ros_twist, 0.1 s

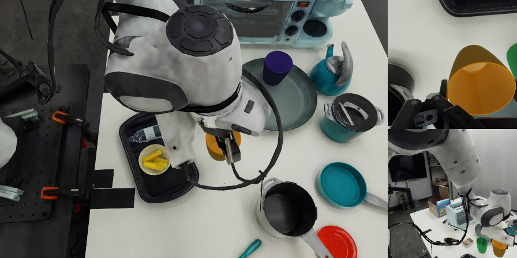R 550 -38 143, 18 6 -98, -27 96 1, 78. Camera 466 -281 692, 4 44 -90, 100 -7 1

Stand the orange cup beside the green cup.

twist: {linear: {x: 0.002, y: 0.003, z: -0.116}, angular: {x: 0.00, y: 0.00, z: 0.00}}
gripper: {position: 0.062}
